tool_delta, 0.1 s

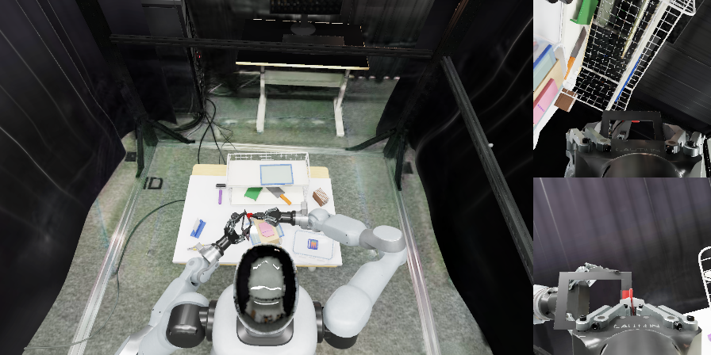R -48 1188 613, -100 0 7, 6 25 97, 4. L -67 1185 592, 66 -2 75, -33 -91 26, 85. Camera 1406, 1 82 57, 100 -1 0

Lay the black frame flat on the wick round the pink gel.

R500500500500500500496 L500500500500500500516
